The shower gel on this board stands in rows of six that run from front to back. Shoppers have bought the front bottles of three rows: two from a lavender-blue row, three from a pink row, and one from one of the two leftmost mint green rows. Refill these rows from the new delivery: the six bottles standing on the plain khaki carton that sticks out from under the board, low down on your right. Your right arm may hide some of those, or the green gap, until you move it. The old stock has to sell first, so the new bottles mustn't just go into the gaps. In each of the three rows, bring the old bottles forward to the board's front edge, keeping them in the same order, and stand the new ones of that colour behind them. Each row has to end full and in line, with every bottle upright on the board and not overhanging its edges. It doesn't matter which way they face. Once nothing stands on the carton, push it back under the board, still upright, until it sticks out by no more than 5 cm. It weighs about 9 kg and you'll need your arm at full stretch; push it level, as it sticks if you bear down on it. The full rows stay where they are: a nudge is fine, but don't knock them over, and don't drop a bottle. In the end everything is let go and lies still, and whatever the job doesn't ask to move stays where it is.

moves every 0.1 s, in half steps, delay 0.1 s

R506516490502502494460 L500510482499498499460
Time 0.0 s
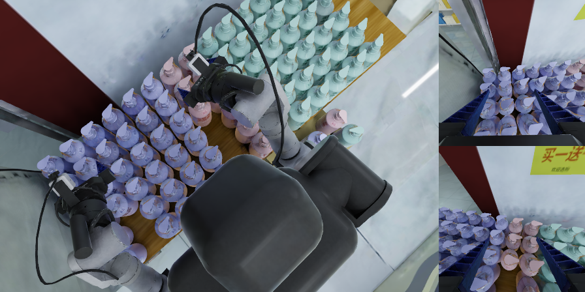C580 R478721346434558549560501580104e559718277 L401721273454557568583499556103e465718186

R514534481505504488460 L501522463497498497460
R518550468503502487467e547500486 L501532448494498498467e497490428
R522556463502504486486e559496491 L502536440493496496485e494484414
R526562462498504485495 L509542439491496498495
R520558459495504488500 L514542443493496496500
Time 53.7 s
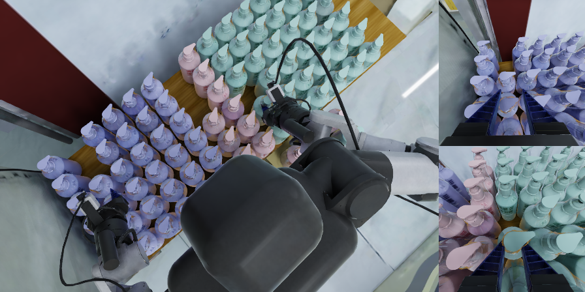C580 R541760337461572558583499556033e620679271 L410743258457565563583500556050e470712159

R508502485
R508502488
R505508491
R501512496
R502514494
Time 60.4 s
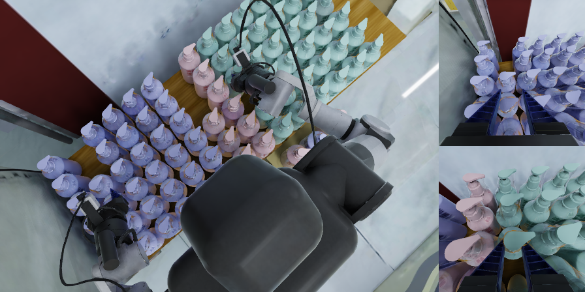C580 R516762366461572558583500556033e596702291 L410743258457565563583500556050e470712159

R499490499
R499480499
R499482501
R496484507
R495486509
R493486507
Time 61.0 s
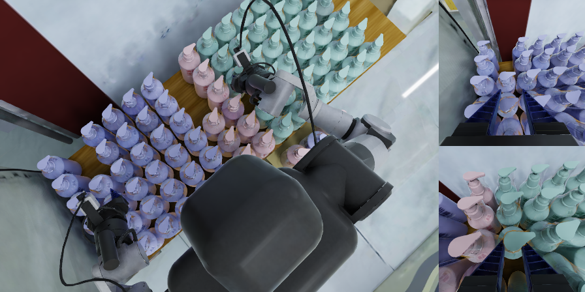C580 R517761365462573557583500556033e596701291 L410743258457565563583500556050e470712159

R493486507
R493486507
R496490507
R496492504
R497494503
R497498503
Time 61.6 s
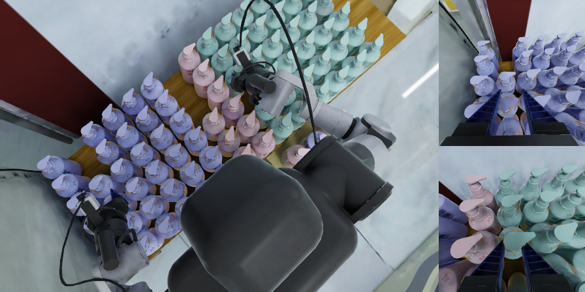C580 R516760365462572557583500556033e596701291 L410743258457565563583500556050e470712159

hold
hold
hold
hold
R511502488
R518502476
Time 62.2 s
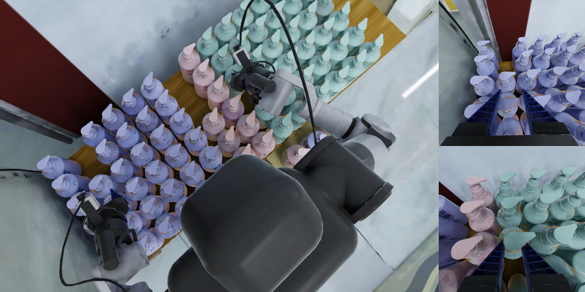C580 R516759365461572558583500556033e597701290 L410743258457565563583500556050e470712159

R533504460
R538502454
R529502464
R522500472
R520498475
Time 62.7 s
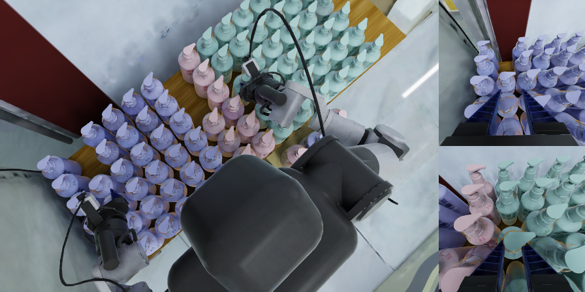C580 R523760357462572558583499556033e603699283 L410743258457565563583500556050e470712159

R521502473
R519502479
R513498485
R510500485
R508500488
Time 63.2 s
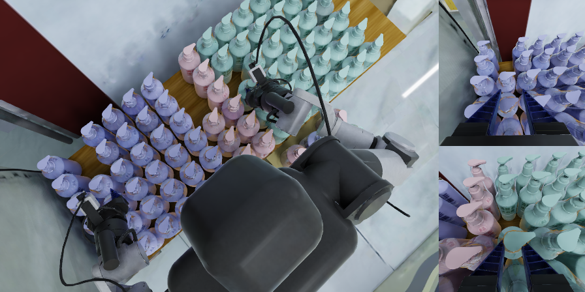C580 R528760352462572558583499556033e607696277 L410743258457565563583500556050e470712159

R508500488
R508498491
R502504494
R500510497
R500512497
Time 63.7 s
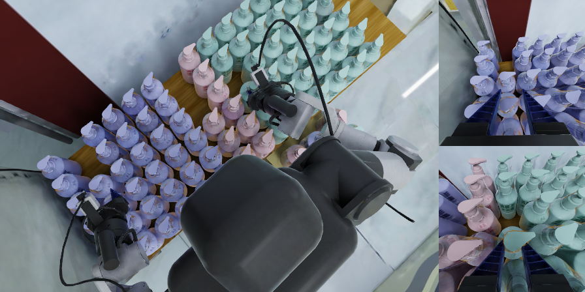C580 R529761350461572558583499556033e608696275 L410743258457565563583500556050e470712159

R501506499
hold
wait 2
R501502499499500499518
R501502499499500499518
R501502499499500499515
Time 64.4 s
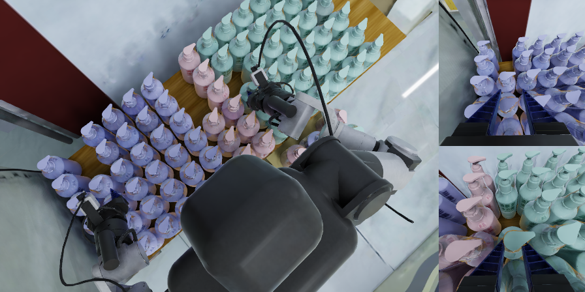C580 R529761350461572558583500556041e608696275 L410743258457565563583500556050e470712159

R504506496
R503506497
R503504497
hold
R510484485501500499500
R520466472504502501500
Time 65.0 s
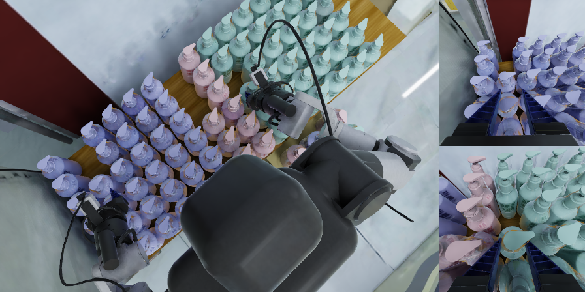C580 R529761350462572558583499556050e608696274 L410743258457565563583500556050e470712159

R522440469510508498500
R522426469514514494500
R496438496514514494500
R474462520511512491500
R456482544505504494506
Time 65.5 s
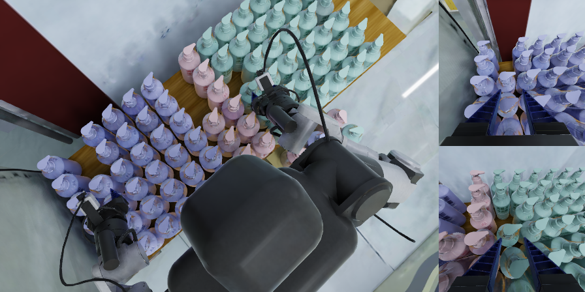C580 R534748346472568568587488547050e608697268 L410743258457565563583500556050e470712159

R446496551500498497506
R454504558497496497500
R452504557496492502500
R459504558496490504500
R463504553495488506500e479498545
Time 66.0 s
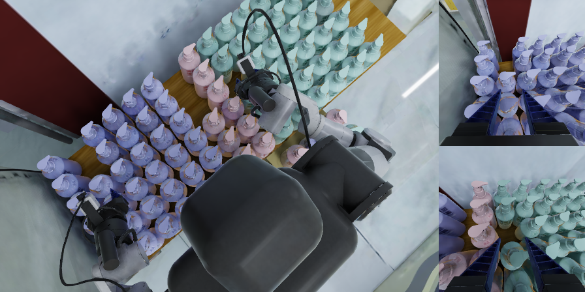C580 R521747359470570565585488551055e596704283 L410743258457565563583500556050e470712159

R475504540496492504500
R481502531496494504500
R480504525495490506500
R483502528496492504500
R489502522497494503500
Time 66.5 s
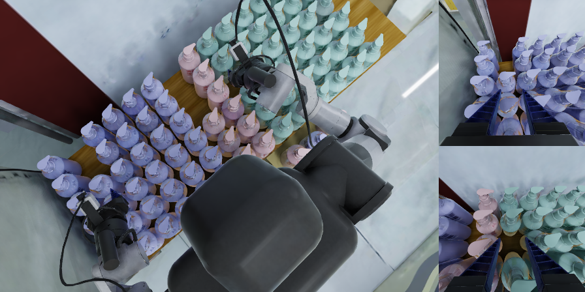C580 R514749367461571558580495560055e594703292 L410743258457565563583500556050e470712159

R487500518497496503500
R492502515497496503500
R494500510
R496500510
R492500509499498501500
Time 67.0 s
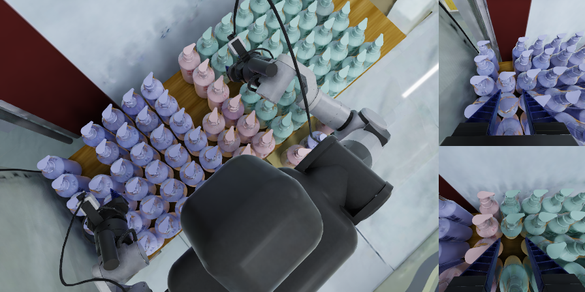C580 R512750370458572555578498563055e593701296 L410743258457565563583500556050e470712159

R491500510497496503500
R492500512497496503500
R498498509
R499498504
hold
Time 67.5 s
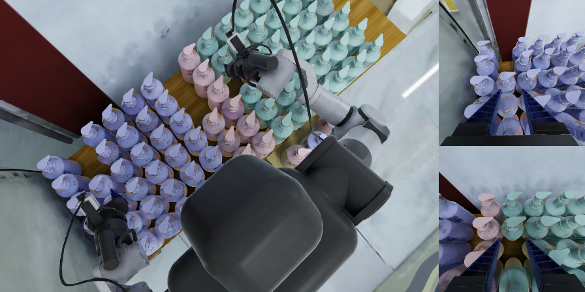C580 R510750372455572553576500565055e592700298 L410743258457565563583500556050e470712159

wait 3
R491516510
R481530521
R476540524
R476536524
R483530517
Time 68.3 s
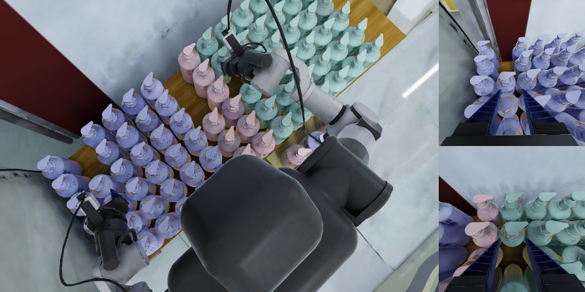C580 R507755377455572553576500565055e588702300 L410743258457565563583500556050e470712159

R485524514
R488520513
R488518511
R491516508
R492512506
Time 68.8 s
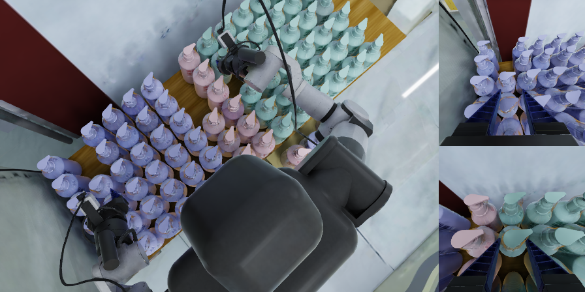C580 R504761380455572553576500565055e583703302 L410743258457565563583500556050e470712159

R496506502
R497502497500500500460
R497502497500500500460
R497502497500500500460
R499502499500500500468
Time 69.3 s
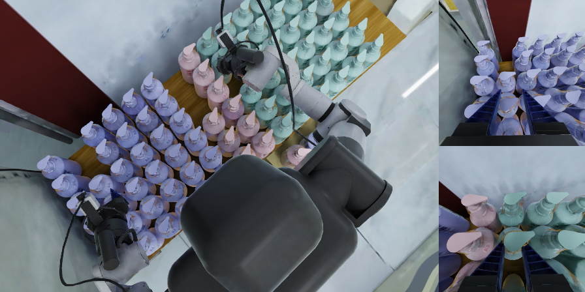C580 R503762381455572553576499565033e582703302 L410743258457565563583500556050e470712159

R500502497500500500468
R500502497499500501468
R500492497
R500482497
R499482501
R498484509
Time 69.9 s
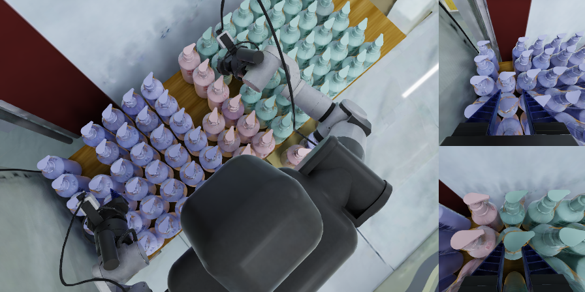C580 R503761380456573552576501564033e582703302 L410743258457565563583500556050e470712159

R496484510
R496484510
R496484510
R496488507
R496492504
